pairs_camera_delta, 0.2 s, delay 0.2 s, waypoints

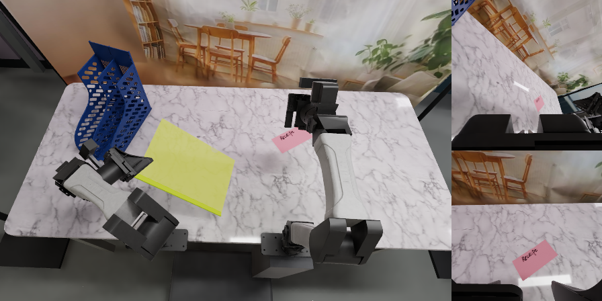R 241 -93 813, 5 -34 94, 100 7 -3, 74. L -235 35 774, 54 -57 62, 56 -31 -77, 5. Camera 894, 1 -49 -87

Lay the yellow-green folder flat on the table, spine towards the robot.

R: position x=+0 y=+0 z=+0 rotation rx=-0.1 ry=+0.0 rz=+0.0 | L: position x=+18 y=+34 z=+39 rotation rx=+0.1 ry=+5.1 rz=-0.2 grip=-5
